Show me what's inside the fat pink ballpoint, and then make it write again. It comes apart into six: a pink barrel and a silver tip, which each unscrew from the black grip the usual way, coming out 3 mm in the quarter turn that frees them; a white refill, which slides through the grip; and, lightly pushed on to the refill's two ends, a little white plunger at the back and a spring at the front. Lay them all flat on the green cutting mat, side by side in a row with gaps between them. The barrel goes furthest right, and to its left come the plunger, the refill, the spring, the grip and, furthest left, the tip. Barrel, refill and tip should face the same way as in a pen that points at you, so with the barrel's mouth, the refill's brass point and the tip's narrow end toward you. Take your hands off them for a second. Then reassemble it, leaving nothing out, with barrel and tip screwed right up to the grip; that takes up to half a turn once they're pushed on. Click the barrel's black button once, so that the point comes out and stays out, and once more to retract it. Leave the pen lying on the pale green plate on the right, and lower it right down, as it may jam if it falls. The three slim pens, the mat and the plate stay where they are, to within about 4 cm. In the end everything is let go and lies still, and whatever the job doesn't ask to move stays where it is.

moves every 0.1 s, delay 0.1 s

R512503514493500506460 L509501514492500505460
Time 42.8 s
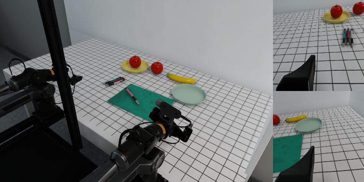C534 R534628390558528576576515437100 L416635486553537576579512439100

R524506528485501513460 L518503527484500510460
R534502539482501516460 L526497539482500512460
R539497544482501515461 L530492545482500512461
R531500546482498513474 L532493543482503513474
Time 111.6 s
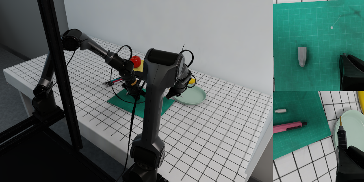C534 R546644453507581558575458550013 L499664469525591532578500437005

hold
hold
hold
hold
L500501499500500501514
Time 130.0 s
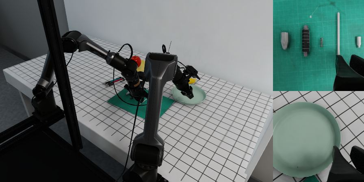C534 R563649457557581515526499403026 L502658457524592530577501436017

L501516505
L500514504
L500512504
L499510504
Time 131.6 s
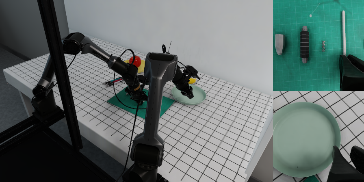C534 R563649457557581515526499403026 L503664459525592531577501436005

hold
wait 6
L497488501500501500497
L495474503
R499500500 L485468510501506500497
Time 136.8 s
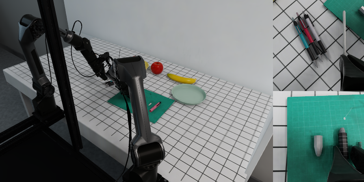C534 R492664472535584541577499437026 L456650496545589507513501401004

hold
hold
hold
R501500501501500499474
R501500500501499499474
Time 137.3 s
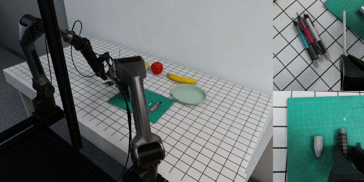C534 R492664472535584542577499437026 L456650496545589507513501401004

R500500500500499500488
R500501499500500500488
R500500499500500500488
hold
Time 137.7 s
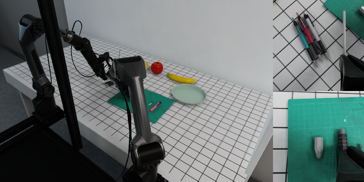C534 R493664472535583543578499437013 L456650496545589507513501401004

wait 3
R501487498499498499490 L504500498500503499497
R502474497499496499490 L507500497500507499497
R506468495499488496490 L510500495500510499497
R510467492498482493490 L511502494500511500497
R516474488497472489490 L511503493499511500497
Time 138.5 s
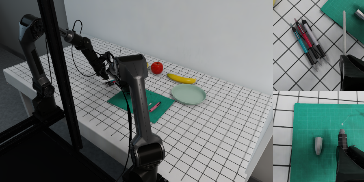C534 R493657471533583545583498444013 L458649495547588505507501400004

R519479487497464486490 L510503493499511500497
R520482488497456484490 L511503492499512500497
R520483488497453483490 L513503491499514500497
R520483488498451483490 L517503490499517499497
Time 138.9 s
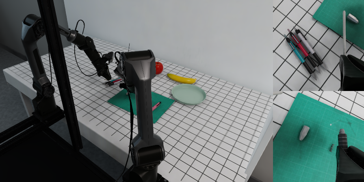C534 R499652466527582551595485473013 L461648493548588500497501400004

R519482488498451483490 L519503488498520499497
R516484489498455485490 L523502486498524498497
R510486493499467489490 L516503489499518499497
R509488493500471491490 L518503487499519499497
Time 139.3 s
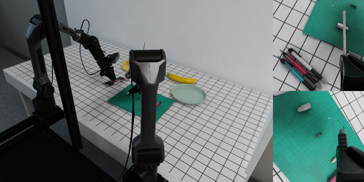C534 R507648460510582556589468532013 L469648490548587488474501404004

R507489495501476493490 L511504491499513500497
R509488495500472491490 L516503488499517499497
R510487494500469490490 L521502486498522499497
R507488496500472491490 L524501484498524499497
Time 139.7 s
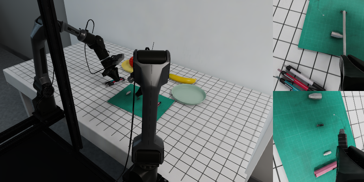C534 R511646458499583555572462558013 L474648487547586479457502410004

R503490497500477493490 L523501483498522499497
R496492502500486496490 L518502484499516499497
R493492507501493498490 L514503486499511500497
R494492508502498500490 L511503488499507501497
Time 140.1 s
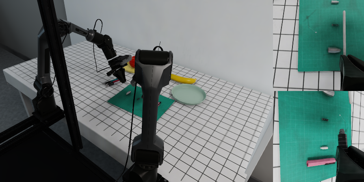C534 R512645456492584553554459574013 L482647483543585469439502421004

R496494506 L510502489499504501497
R497496505 L505503493
R497496505 L501504496
R497496505 L498505499
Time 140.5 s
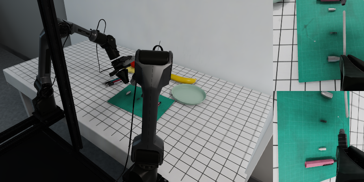C534 R512644457492584554553458573013 L486646480543584467435503424004

R497496505 L498505499
R498497504 L498505499
R499499502 L498505499
L498505499
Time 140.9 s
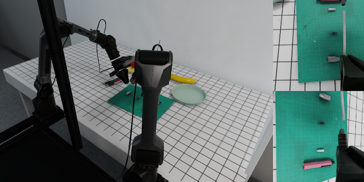C534 R511643458492583555553457573013 L486647480542584467435502424004

L498503499
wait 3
R498500500
R496500502500499501490
R496500503
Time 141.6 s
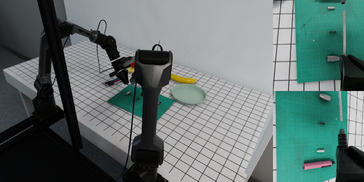C534 R511643458492583554553457573013 L486647480541585466435501424004

R496500503
R495500503
R495501503
R497501503
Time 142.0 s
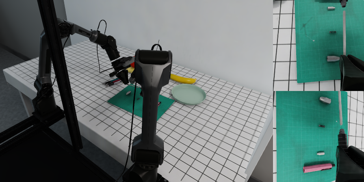C534 R509643459491583554553458574013 L486647480541585466435501424004

hold
hold
hold
hold
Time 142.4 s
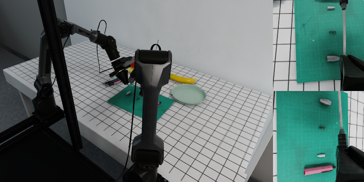C534 R509643460490583554553458574013 L485647479541585466435501424004

R500500500
hold
R498500501
R497500502
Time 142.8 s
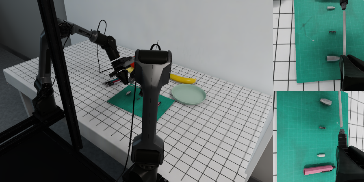C534 R509643460490584554553458574013 L485647479541585466435501424004

R497500503
R497500503
R498500503
R497500503
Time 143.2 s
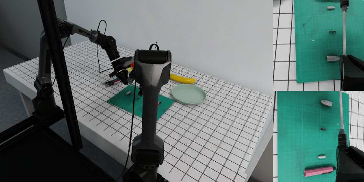C534 R508644460490584554553458574013 L485648479541585466435501424004

R498500503
R499499503
hold
hold
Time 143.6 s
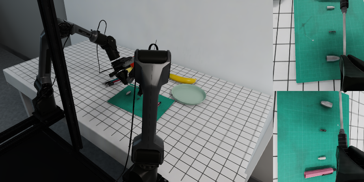C534 R507644460491584554553459574013 L485648479541585466435501424004

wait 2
L506498496
L511497492
L516496489
L518496488
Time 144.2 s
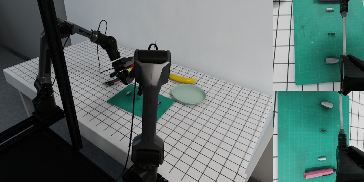C534 R506644461490584554552459574013 L487647477541585466435500424004

L518496489
L518496489
L513497493
L513498493
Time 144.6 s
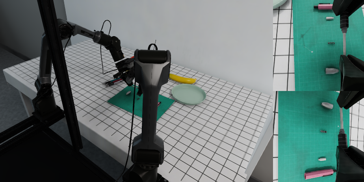C534 R506644461490584554552459574013 L491646474540585466435500424004

L513498493
L513498493
L510498495
L510498495
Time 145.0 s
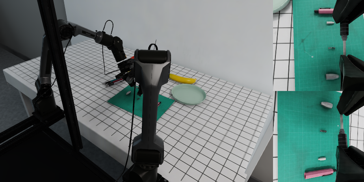C534 R507644461490584554553459574013 L494646472540585466435500424004

L510498494
L511498493
L511498493
L511498494
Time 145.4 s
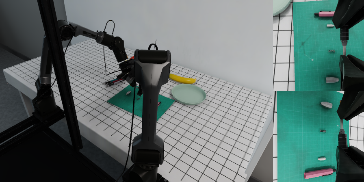C534 R507644461490584554553458574013 L496645470540585466435500424004

L509499495
L507499495
L507498495
L506499495
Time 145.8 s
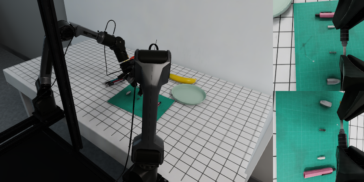C534 R508644461491584554553458574013 L497645470540585467435501424004

L506499495
L504499498
hold
hold
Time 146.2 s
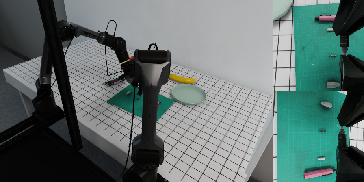C534 R507644461491584554553458574013 L498645469541585467435501424004

hold
L500500501500499500515
L500500501499499500515
L500500501499499500510
R500501498
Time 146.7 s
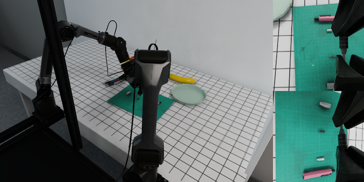C534 R507643461491583555553458573013 L498645468540585466435501424017

R499502498 L499499502
R499502498 L499499502
R507501493499501500490 L497491504500498500500
R515500489 L494484506500497500500
R530500484499505500490 L494483504500489501500
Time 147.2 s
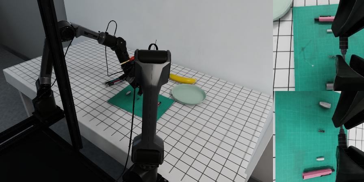C534 R508643461491583555552457574013 L498645468541585466436500424017

R542500482499510501490 L494485503500482502500
R557500480499515501490 L495496501500469504500
R567500478499518501490 L497506498500461505500
R575501477499521501490 L499512496500454505500
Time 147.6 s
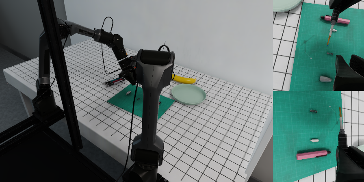C534 R523643456498583555560457567013 L496641469545586475456497410017

R577501477499522501490 L501514496500450504500
R550501483499515501490 L501513497500448504500
R524502490499508502490 L501512497501451503500
R505503496499503502490 L501507500501464501500
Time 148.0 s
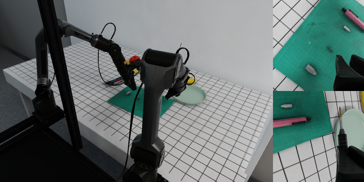C534 R544643450510583555572456554013 L496646466544590497503495400017

R499503498 L502510499501463501500
R498503498 L501515497500460503500
R498503498 L500523496500456504500
R498503498 L499526497501457505500
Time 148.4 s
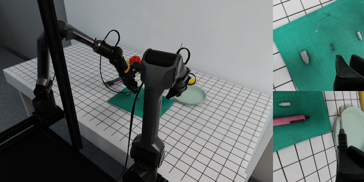C534 R545643450511583555572456553013 L496650465536591519553497415017

R499502499 L499518500501472503500
R499502499 L499508502502486501500
L500500503502497500500
L501498502
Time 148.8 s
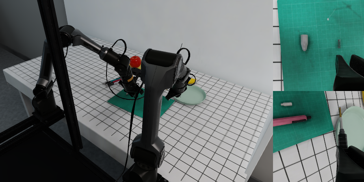C534 R545643449510584554573457553013 L495656464526592529576499436017

L501498502
L501498502
L501498501
hold
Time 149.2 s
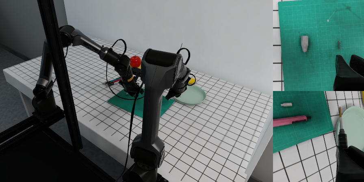C534 R545643449510584554573457553013 L496656464526592530576499435017

hold
hold
hold
L504508506
L509515511
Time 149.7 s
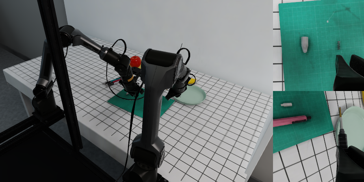C534 R545643449510584554573457553013 L496656465526592530576500435017

L511518513
L511517514
L509511510
L507508506
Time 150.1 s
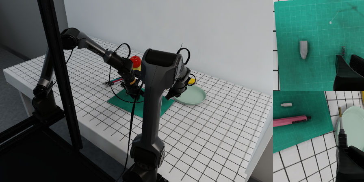C534 R545643449510584554573457553013 L497661467524592531577502436017

L506506503
L505506503
L504504503
L503502503
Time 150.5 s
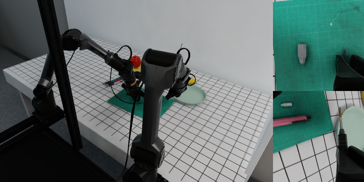C534 R545643449510584554573457553013 L498664468524592531576502435017

L502501502
L502501502
L502501502
L502501503
L501501502
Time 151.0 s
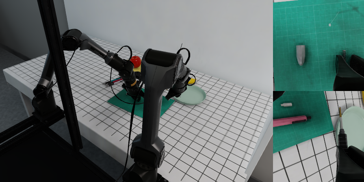C534 R545643449510584554573457553013 L499664468525592531576501435017

hold
hold
hold
hold
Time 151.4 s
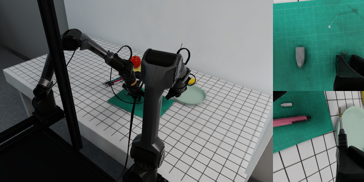C534 R545643449510584554573457553013 L499664468526592530576500435017

L499501500500501501495
L499501500500501501495
L499501500501501501494
L499500499500500500495
L499500499500500500495
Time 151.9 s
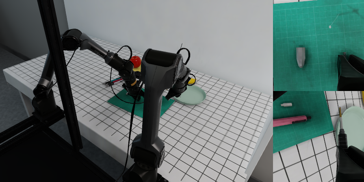C534 R545643449510584554573457553013 L499664469526592530576500435009

L499501500500500501495
L500501499500500500495
hold
hold
hold
L500500499500500500506
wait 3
R496500501500499500490 L499488500500502500500
R491500502500497500490 L499475500500504500500
R486500502500496500490 L497469502501512499500
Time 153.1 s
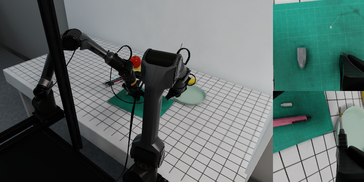C534 R545643449510584554573457553013 L499664469526592530576500435005

R483499503500495500490 L495467504501518498500
R482498503500494500490 L493472507501529497500
R483496504501494499490 L492479509501536495500
R479495504501492499490 L494482509501543493500
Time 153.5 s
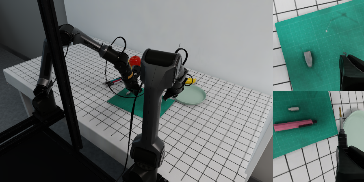C534 R541644450507584554572459556013 L497656470532592524557501418005

R476495504501491499490 L495483508501547492500
R469495505501490499490 L495484508501545492500
R477495504501492499490 L498485506502534493500
R474495504501492499490 L497485506502536492500
